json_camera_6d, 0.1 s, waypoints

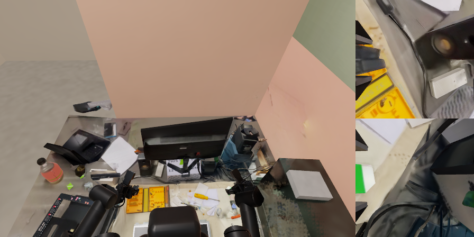R 356 463 1205, -27 30 92, 84 -40 38, 71. L -283 458 1168, 21 24 95, 91 32 -28, 45. Camera 1253, 2 -68 -73
{"right": {"position": [0.356, 0.463, 1.205], "rotation": [-0.477, -0.867, 0.143, 0.836, -0.398, 0.377], "gripper": 0.071}, "left": {"position": [-0.283, 0.458, 1.168], "rotation": [0.368, -0.917, 0.152, 0.905, 0.317, -0.283], "gripper": 0.045}}

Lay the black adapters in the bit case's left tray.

{"right": {"position": [0.356, 0.463, 1.205], "rotation": [-0.471, -0.872, 0.135, 0.839, -0.396, 0.374], "gripper": 0.071}, "left": {"position": [-0.293, 0.476, 1.184], "rotation": [0.379, -0.912, 0.155, 0.903, 0.328, -0.279], "gripper": 0.000}}
